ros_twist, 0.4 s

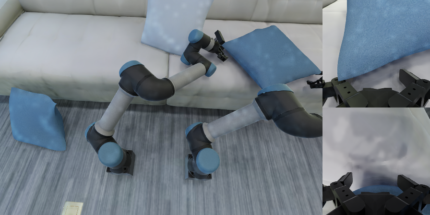R 516 -891 423, 61 35 -71, -65 73 -20, 85. L 675 -389 432, 17 -81 -56, -98 -21 0, 85. Camera -156 -19 1214, 46 3 -89, 6 -100 0

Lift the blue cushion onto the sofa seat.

right_twist: {linear: {x: -0.059, y: -0.075, z: 0.035}, angular: {x: -0.11, y: -0.02, z: -0.04}}
right_gripper: {position: 0.085}
left_twist: {linear: {x: -0.008, y: 0.058, z: 0.137}, angular: {x: 0.00, y: -0.13, z: 0.05}}
left_gripper: {position: 0.085}
